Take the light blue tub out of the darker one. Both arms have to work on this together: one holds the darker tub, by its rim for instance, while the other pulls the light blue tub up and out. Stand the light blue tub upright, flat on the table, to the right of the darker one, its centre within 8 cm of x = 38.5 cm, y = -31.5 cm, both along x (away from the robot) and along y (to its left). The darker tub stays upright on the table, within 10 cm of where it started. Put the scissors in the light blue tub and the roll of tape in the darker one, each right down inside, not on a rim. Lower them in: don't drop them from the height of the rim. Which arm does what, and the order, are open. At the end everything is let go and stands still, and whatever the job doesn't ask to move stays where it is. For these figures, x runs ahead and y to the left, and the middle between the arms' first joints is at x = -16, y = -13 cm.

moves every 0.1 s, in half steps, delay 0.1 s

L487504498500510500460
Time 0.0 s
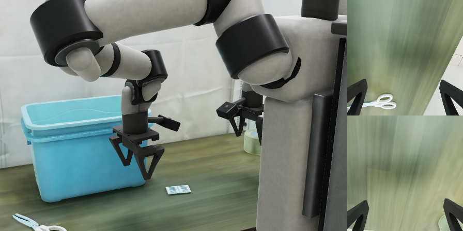C517 R552605527501600498441502581089e627516516 L479604473500600500558500419089e466517397

R496496499 L472508497500520500460
R496496499 L453514490499528502474
R496496499 L447516488499532502495
R494496501 L442516487499534502500e509476487
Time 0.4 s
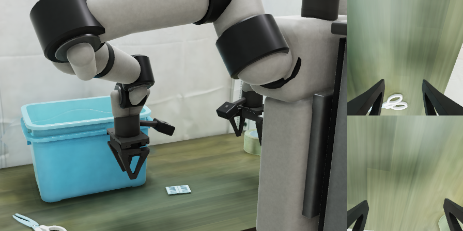C517 R552605527501600498441502581089e627516516 L474606473501600501544500410047e467515395

R496496502 L442516487499536502500e508480493
L440512493502536501500
L445512497503536502500
L442514495502534504500
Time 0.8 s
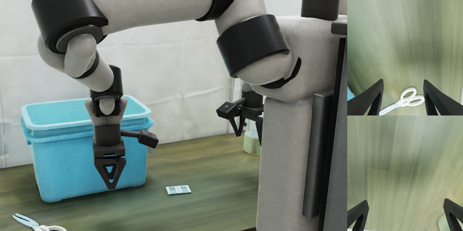C517 R552605527501600498441502581089e627516516 L463610470501600499519499402049e468512393

L448520489500536500500
L448518494500536500500
L448518499503536500500
L456520503504538498500
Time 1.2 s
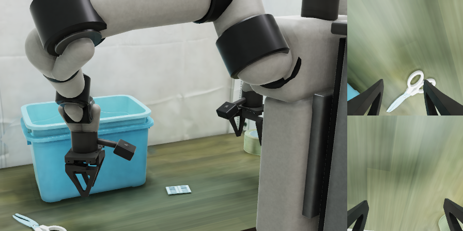C517 R552605527501600498441502581089e627516516 L451613467500600498493498400049e467513394

L454520501503536500500
L454520501503536500500
L455520504503538500500
L456522503501538498500
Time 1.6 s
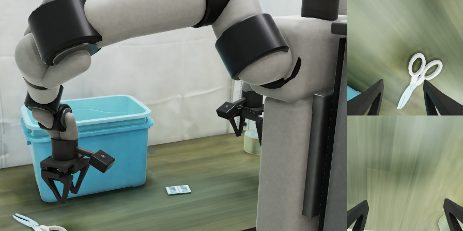C517 R552605527501600498441502581089e627516516 L440617465499600498467498405049e465518398

L462520504502534497500
L480514507502522497500
L487512508502518497500
L486512509502520497500
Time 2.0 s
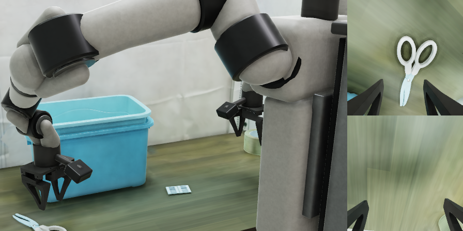C517 R552605527501600498441502581089e627516516 L432620463499600498449497414049e463523402

L481510509503516500500
L490510507504514498500
L494508508502512497500
L494506508502508497500
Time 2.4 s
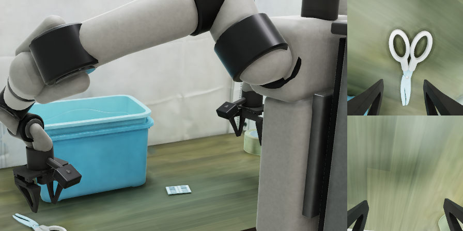C517 R552605527501600498441502581089e627516516 L428621463498600498440497420049e462526405

L497504510504508498500
L497504510504508498500
L495506506501508498500
L496506509501508498500
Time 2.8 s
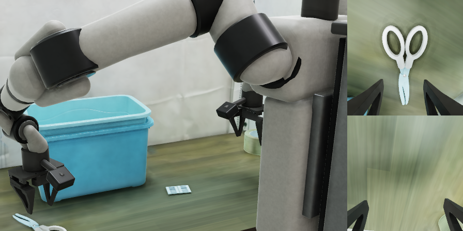C517 R552605527501600498441502581089e627516516 L425622462498600498436497423049e462528406

L500504510502506497500
L505502511
L506502509
L506502509
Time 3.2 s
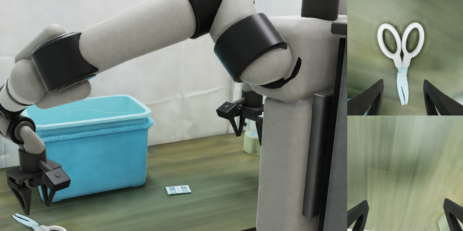C517 R552605527501600498441502581089e627516516 L424623462499600498434497425049e462529408

L506500509
L504500508
L502500504
L502500504
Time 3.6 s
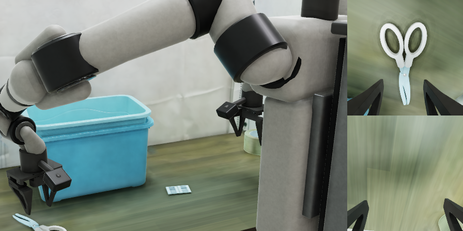C517 R552605527501600498441502581089e627516516 L425623463499600499434499425049e462529408

hold
hold
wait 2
L498514499502498501500
L498530499502496501500
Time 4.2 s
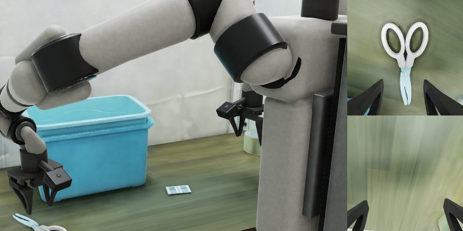C517 R552605527501600498441502581089e627516516 L425623463500600499434499425049e462530408

L500542497
L502540501500496500500
L499532502
L496524502
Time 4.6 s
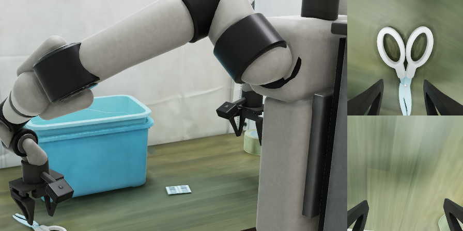C517 R552605527501600498441502581089e627516516 L425630463500600499435499424049e462533409

L496518502502496501500
L497512500
L500510500
L500512500
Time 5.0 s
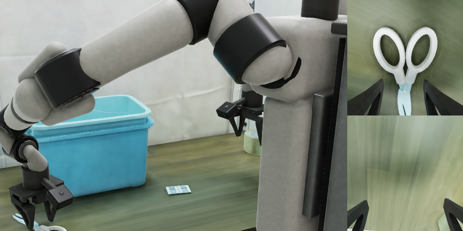C517 R552605527501600498441502581089e627516516 L425633463499600499436499423049e462536409

L499514502
L497512500
L497512500
L497510500
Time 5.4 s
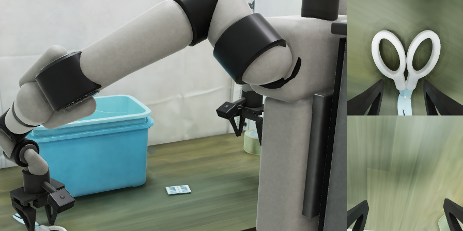C517 R552605527501600498441502581089e627516516 L425635463499600499436499423049e462537410

L497506500
L496502502
L496500502
hold
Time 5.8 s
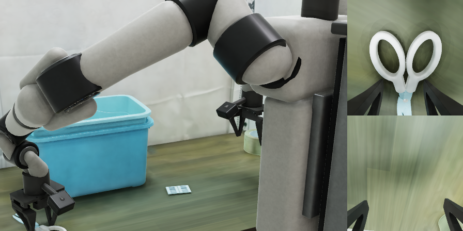C517 R552605527501600498441502581089e627516516 L425636463499600499436499423049e462538410

hold
hold
hold
hold
L500500500500500500460
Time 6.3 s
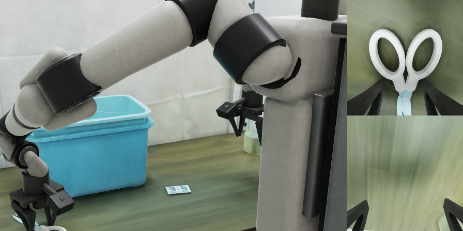C517 R552605527501600498441502581089e627516516 L425636463499600499436499423049e462538410

L500500500500500500460
L500500500500500500464
L500500500500500500472
L500500500500500500472
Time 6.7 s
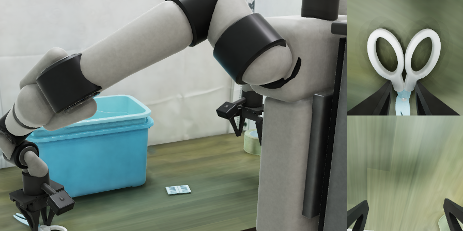C517 R552605527501600498441502581089e627516516 L425636463499600499436499423029e462537410

L499498502500500500472
L500482500
L500466500
L498432503500494500490
L493408502499488502490
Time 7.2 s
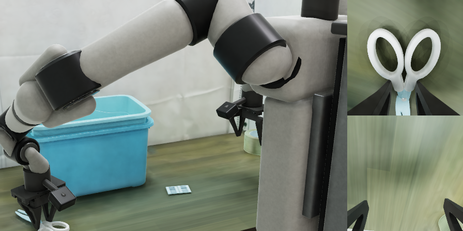C517 R552605527501600498441502581089e627516516 L426632465500600501437501422029e462535409

L493394510500480503490
L494392515502474504490
L497394518503472502490
L497394518503472502490
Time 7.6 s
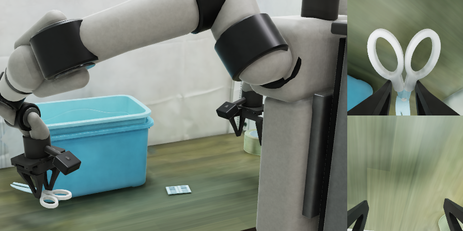C517 R552605527501600498441502581089e627516516 L427613468501600502449502414029e462523405

L495392516503470502490
L500388517503470502490
L500388520503470502490
L501388526503468502490
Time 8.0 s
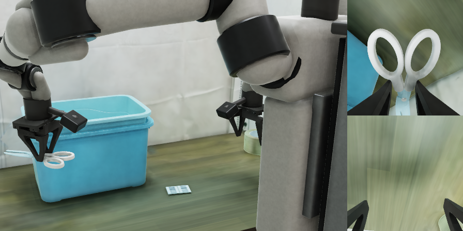C517 R552605527501600498441502581089e627516516 L428593473500600505469505405029e465512401

L510406544502466501490
L516422559503464500490
L524456569503470500490
L528480573503478500490
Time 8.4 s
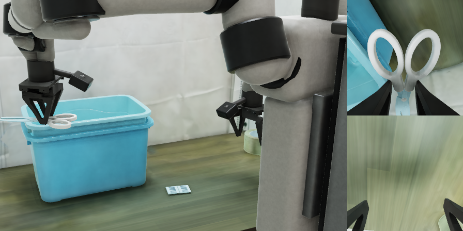C517 R552605527501600498441502581089e627516516 L428575483497600508494508400029e467505401

L528494563501484498490
L527498562501482496490
L525496568501480498490
L523498554501488498490
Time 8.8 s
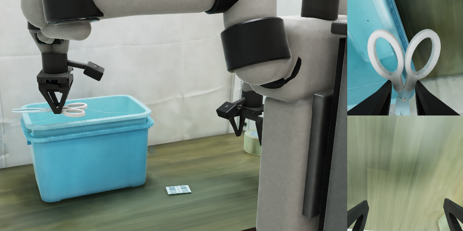C517 R552605527501600498441502581089e627516516 L432574496496599509510510401029e466506407

L523496554501488498490
L516498559501480498490
L517498545501488498490
L524496552501490498490
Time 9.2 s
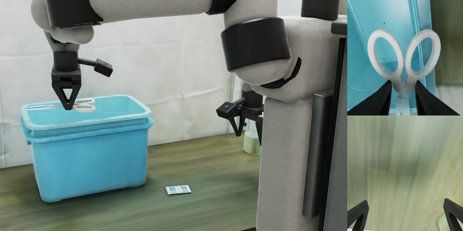C517 R552605527501600498441502581089e627516516 L436575507496599510521511403029e465509415

L515494551501484498490
L516494546503488500490
L518494540500492500490
L510494534500490500490
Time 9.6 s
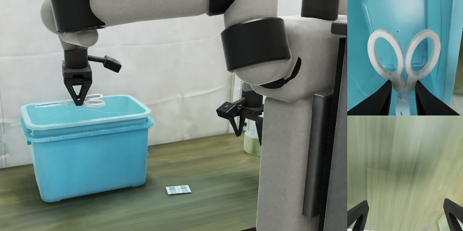C517 R552605527501600498441502581089e627516516 L439575515496599511530512405029e465511422

L508494533500490500490
L510494527502494501490
L506496522499494502490
L501494513
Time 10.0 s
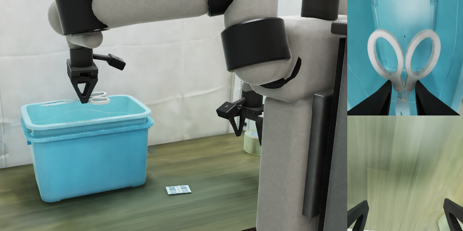C517 R552605527501600498441502581089e627516516 L441575521495599512536513408029e466512427

L502494511500498500490
L501494508
L502494511502496501490
L502496511
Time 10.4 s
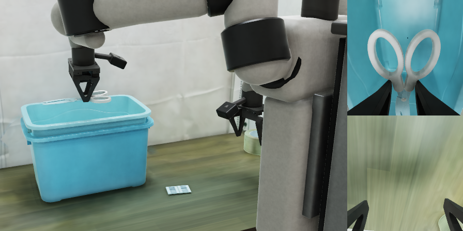C517 R552605527501600498441502581089e627516516 L441575523495599512538513408029e466512429

L502496511499496502490
L502496511
L501494508
L500494503
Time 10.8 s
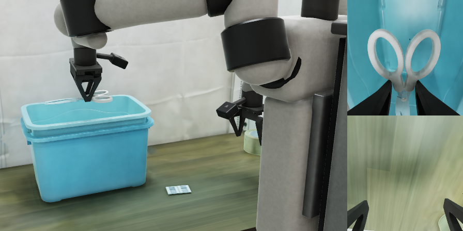C517 R552605527501600498441502581089e627516516 L442575526494599512540513409029e467513431

L496494499
L496494499
L497494498
L498494499
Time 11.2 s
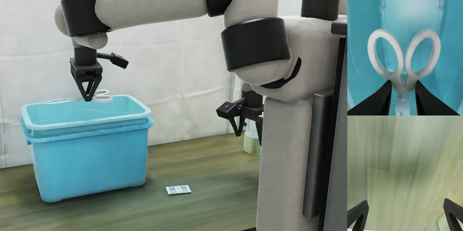C517 R552605527501600498441502581089e627516516 L442575526494599512540513409029e467513432

L500494500
hold
hold
hold
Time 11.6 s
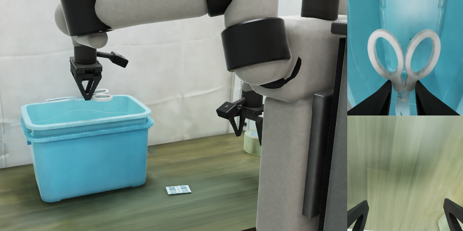C517 R552605527501600498441502581089e627516516 L441574526494599511540513409029e467513432

hold
L501518498501498498490
L502536497
L501562498
L501578498
L503574500
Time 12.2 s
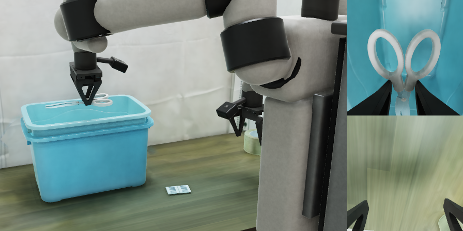C517 R552605527501600498441502581089e627516516 L441580526494599513541514410029e466515432

L504576501
L502576501
L504582501
L506558499
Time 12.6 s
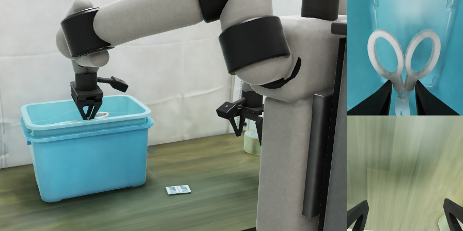C517 R552605527501600498441502581089e627516516 L441593526494599512541514410029e466522434

L506558499
L502564504
L504574505
L510558500
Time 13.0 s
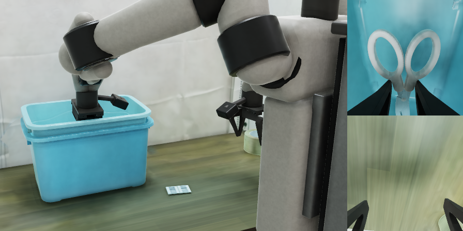C517 R552605527501600498441502581089e627516516 L441605525493599511541513410029e466527435

L508546503
L501540506
L502540504
L509540501
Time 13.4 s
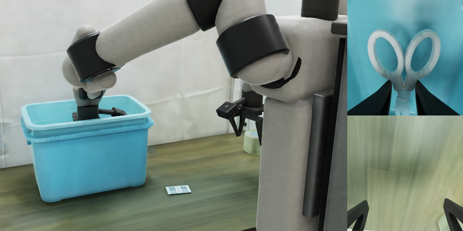C517 R552605527501600498441502581089e627516516 L441614525494599511541513410029e467532437

L508532503
L504522505
L502518504503500500517
L502516504503500500517
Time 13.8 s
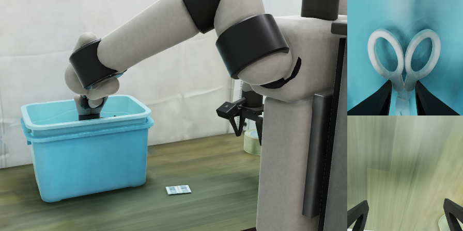C517 R552605527501600498441502581089e627516516 L441619525494599511541512410029e468535438

L503516502503500500516
L503516502
L503518502
L503516502
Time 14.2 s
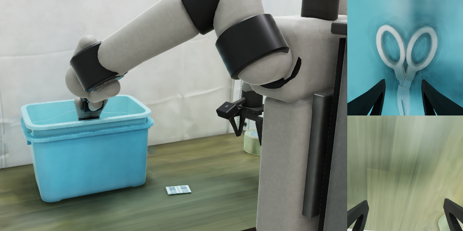C517 R552605527501600498441502581089e627516516 L441621525494599511542513410044e468536438

L505514504
L503510502
L503506502
L503504502
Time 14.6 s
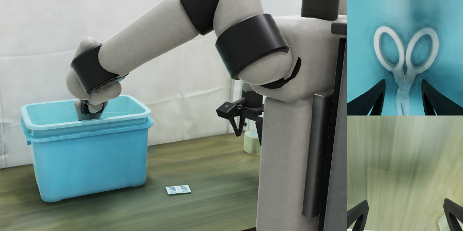C517 R552605527501600498441502581089e627516516 L441622525494599511542513410044e468537439

L503506502
L503504502
L504504501
L503504500
L502502501
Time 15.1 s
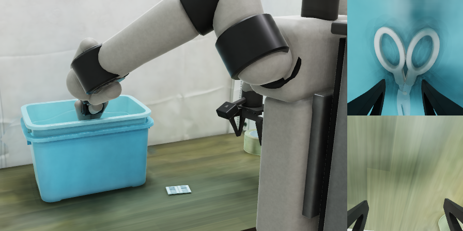C517 R552605527501600498441502581089e627516516 L441623525494599512542513410044e468537439

hold
hold
hold
hold
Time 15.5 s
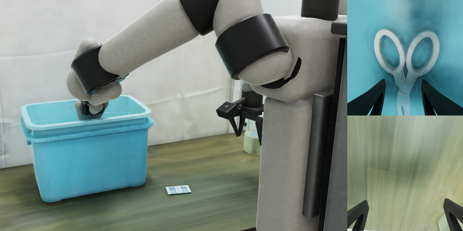C517 R552605527501600498441502581089e627516516 L442623526494599512541514410044e468537439

L500480500
L500462500
L498436499
L492422494
Re491480499 L491426491
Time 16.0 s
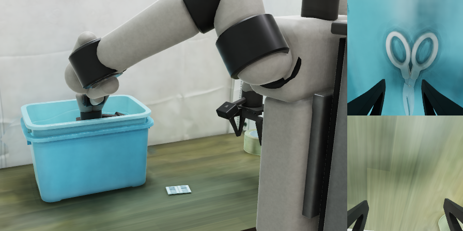C517 R552605527501600498441502581089e627516516 L443615527494599514540515410044e467534438

R492494501500496500461e484476501 L494428491
R477486508504490501461 L497428490
R468482506505486504475 L494422491
R483492500502490501495 L493446492
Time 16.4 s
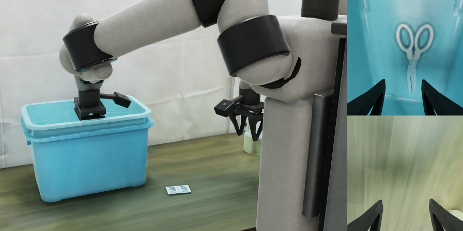C517 R549603528500600500438500579051e625513516 L442601527494599514540515410044e466526435

R479490502501488498500 L495446494
R466482505503480500500e471478506 L499436492
R454474506504474501500e466474505 L499422492
R467478508504484501500 L495438496
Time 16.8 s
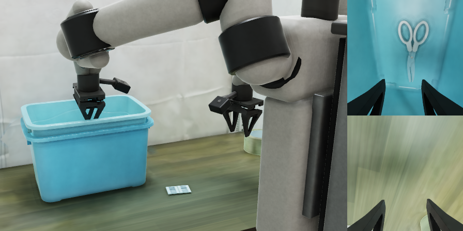C517 R543600529499600502430498571049e622512517 L442590526494599512540514409044e466521433

R464478506504482501500 L495442494
R454474509504476501500 L501438486500498500500
R449470509506474502500 L499432484
R445466511509472501500 L496440468511498505477
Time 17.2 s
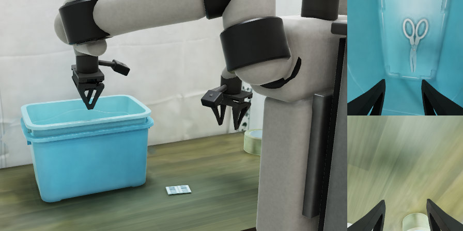C517 R535595530498600504421495561049e617510518 L442578526493599514540515410044e466515430

R443466510507470500500 L497456450520498507477
R451470509504476501500 L489470450517496507488
R451470509506476502500 L487488441516494509500
R447472511507472500500 L496494438522498511500
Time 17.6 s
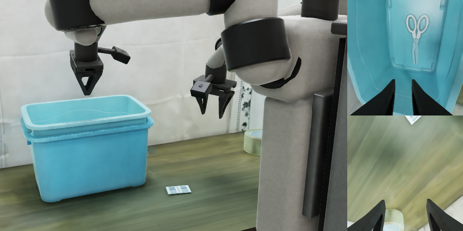C517 R525588532495600508411492545049e612508520 L443569519488596526539528412020e465509418

R450472511507476500500 L498500442517498507500
R450472508506474499500 L489498437519494509500
R444472509506470499500 L494502434525496511500
R451476509506476502500 L499506440518498506500
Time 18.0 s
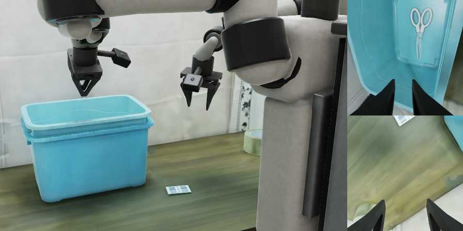C517 R514583535492599511404490527049e607508521 L443568510481589541535545418021e467505403

R450478508506474502500 L492506437520496507500
R443480510506468499500 L498502434526498512500
R454484509506478499500 L503506442517498507500
R452490502506476499500 L493516448519496509500
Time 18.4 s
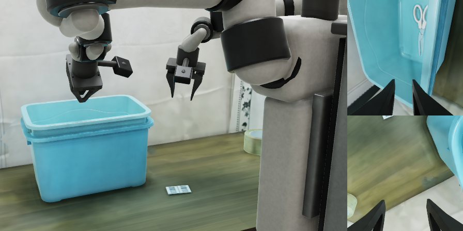C517 R503577538488598515401487508049e600509523 L444569499476581554532559426021e472501389

R442490505507468500500 L496518455529498514500
R452492507504478501500 L501522458519498509500
R453498503503478500500 L495538466519498509500
R446502505506472499500 L496532485528500513500
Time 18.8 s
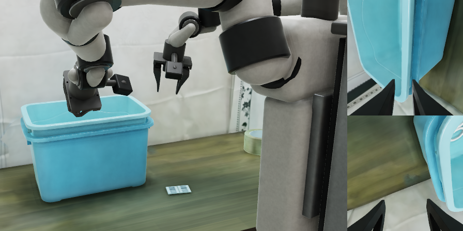C517 R494574540484597517401486490049e593511524 L443573491470569566528573437021e476501383

R455500504504478501500 L500536483520500507500
R462502497502480501500 L501546486512498504500
R464504501503480500500 L492532497516498509500
R466504502502484501500 L497532500514500508500
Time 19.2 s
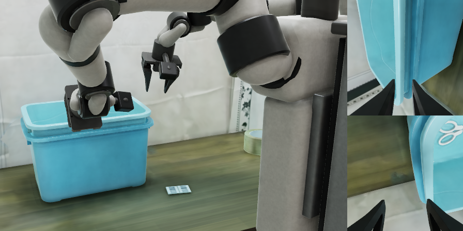C517 R486574541482597518404487475049e586513524 L443579490466556576523583449021e475504383

R469504495502486501500 L503536500509500504500
R474504496502488501500 L498528499509498504500
R484504495499492502500 L498514499
R486504495499494502500 L500514497
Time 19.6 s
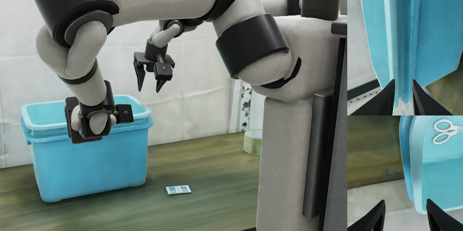C517 R481574542480596519407487467049e581515524 L443584490465548580520588456021e472508386

R488504499500494500500 L498510499503500502500
R485504497500492500500 L497512500505500504500
R486504495499492502500 L498514499505500504500
R486504495499492502500 L500514500
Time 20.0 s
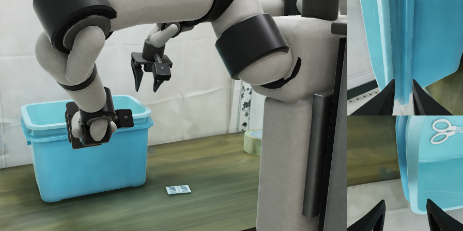C517 R479574542479596518408487463049e579515524 L443585491464545582518589459021e471510387

R487506498500494500500 L498514499503498502500
R488504496 L498510499
R493502492 L500506497
R496502495
